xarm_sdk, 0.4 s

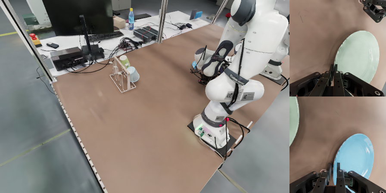R 293 2 25, 57 2 -82, 82 2 58, 16. L 197 182 24, -38 -39 -84, -59 -60 54, 5. Camera -52 1145 760, 47 -46 -75, -63 -77 8
right.set_servo_cartesian([293.1, 2.0, 24.6, 144.9, -0.2, 91.5])
right.set_gripper_position(156)
left.set_servo_cartesian([197.5, 181.9, 24.0, 147.2, -0.1, -44.7])
left.set_gripper_position(45)

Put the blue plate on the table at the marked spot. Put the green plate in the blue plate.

right.set_servo_cartesian([292.7, -0.2, 27.9, 144.9, 0.0, 91.7])
right.set_gripper_position(154)
left.set_servo_cartesian([197.2, 184.9, 22.3, 147.3, 0.1, -44.7])
left.set_gripper_position(0)
